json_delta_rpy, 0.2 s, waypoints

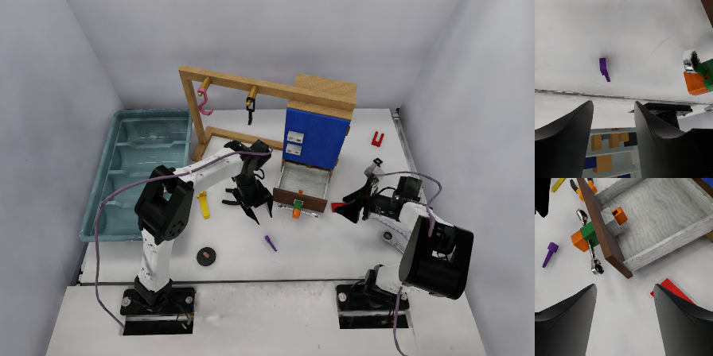R 262 -243 98, 49 83 -29, 75 -56 -35, 59. L 230 7 84, -20 -22 -95, 48 -87 10, 44. Camera -167 10 942, 53 -2 -85, -2 -100 1

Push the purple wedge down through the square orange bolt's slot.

{"right": {"position": {"x": -6.2, "y": 6.4, "z": 8.4}, "rotation": {"roll": 3.4, "pitch": 0.7, "yaw": 2.0}}, "left": {"position": {"x": -17.7, "y": 1.4, "z": -11.6}, "rotation": {"roll": 3.3, "pitch": 5.5, "yaw": 2.3}}}
